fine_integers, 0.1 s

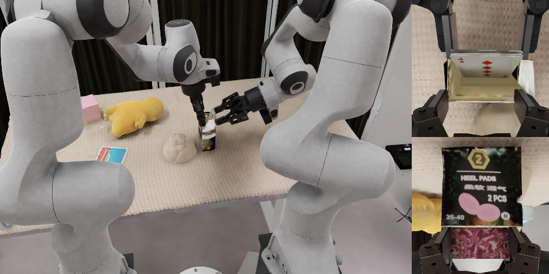R 468 -134 103, -1 93 -38, -100 2 7, 54. L 473 -77 104, -2 -18 -98, -100 0 2, 62. Camera -478 72 870, 74 -13 -66, -17 -99 0
46757,-13361,10292,-14533,15422,10504,5371,47286,-7654,10421,21245,-21138,1671,6208

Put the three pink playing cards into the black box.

47021,-13395,10056,-14548,15369,10509,5400,46532,-7319,10225,21196,-21241,1681,6181
